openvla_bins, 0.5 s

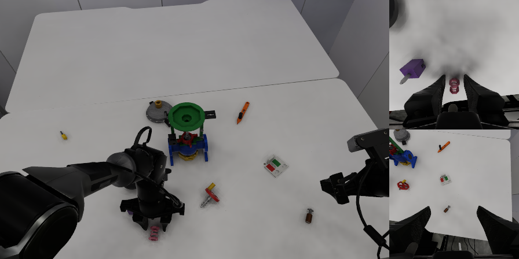R 319 101 567, -15 15 98, 96 -22 18, 99. L -96 233 668, -1 78 62, 100 5 -4, 37. Camera 688, 0 -60 -80

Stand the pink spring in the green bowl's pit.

128 128 128 128 128 128 255 127 128 127 128 128 130 0
